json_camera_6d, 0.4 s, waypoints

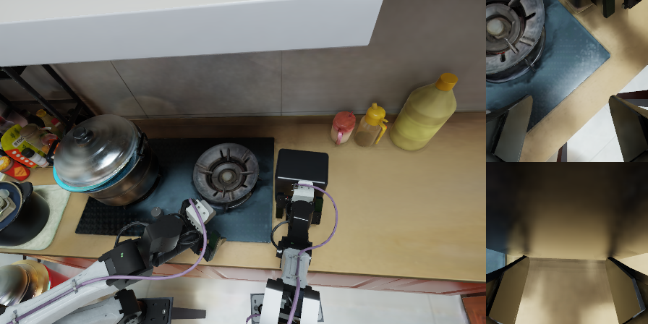R 188 144 890, 20 -52 83, 98 8 -18, 87. L -86 187 740, 67 -26 70, 68 58 -44, 87. Camera 915, -12 -51 -85
{"right": {"position": [0.188, 0.144, 0.890], "rotation": [-0.022, -0.851, -0.525, 0.981, 0.084, -0.178], "gripper": 0.087}, "left": {"position": [-0.086, 0.187, 0.740], "rotation": [0.292, -0.772, -0.565, 0.683, 0.582, -0.441], "gripper": 0.087}}

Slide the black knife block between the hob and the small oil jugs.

{"right": {"position": [0.204, 0.066, 0.920], "rotation": [-0.084, -0.740, -0.668, 0.991, 0.010, -0.136], "gripper": 0.087}, "left": {"position": [-0.086, 0.187, 0.740], "rotation": [0.292, -0.772, -0.565, 0.683, 0.582, -0.441], "gripper": 0.087}}
